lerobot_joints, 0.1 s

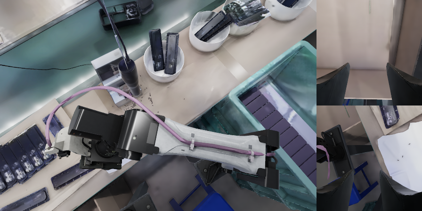R joints 49 100 102 -57 -28 -5, 211 141 245, -2 69 -72, 89 -32 -34, 41. L joints 99 102 75 -39 1 2, -56 601 86, -4 41 -91, 99 11 0, 58. Camera 153 0 759, 23 -13 -96, -50 -87 0
{"right_j1.pos": 48.9, "right_j2.pos": 100.4, "right_j3.pos": 101.9, "right_j4.pos": -56.6, "right_j5.pos": -28.2, "right_j6.pos": -5.0, "right_grip.pos": 47, "left_j1.pos": 98.6, "left_j2.pos": 101.6, "left_j3.pos": 74.5, "left_j4.pos": -38.9, "left_j5.pos": 1.0, "left_j6.pos": 2.2, "left_grip.pos": 67}

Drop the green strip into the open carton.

{"done": true}
